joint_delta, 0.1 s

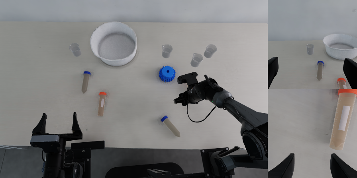R joints 19 91 -45 0 40 6, 269 -212 83, 15 3 -99, 21 -98 1, 53. L joints -1 1 -6 -1 15 6, 183 298 258, 99 -2 -11, -3 -100 -8, 99. Camera 4 37 959, 35 -1 -94, -7 -100 -2

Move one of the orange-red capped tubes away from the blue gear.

R445542459513487474501
